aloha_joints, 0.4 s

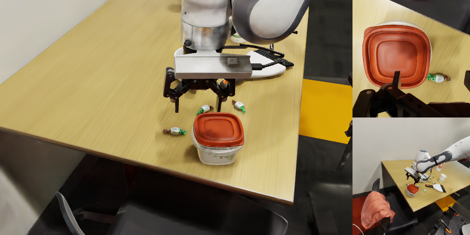R joints 5 33 -3 -108 1 143 82, 636 27 132, 2 1 -100, 99 14 2, 87. Camera 637 607 598, 6 -76 -64, -100 -8 0
[0.081, 0.577, -0.049, -1.891, 0.019, 2.502, 1.434, 1.00]

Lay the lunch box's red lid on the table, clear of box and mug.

[0.087, 0.610, -0.059, -1.843, 0.025, 2.463, 1.476, 1.00]
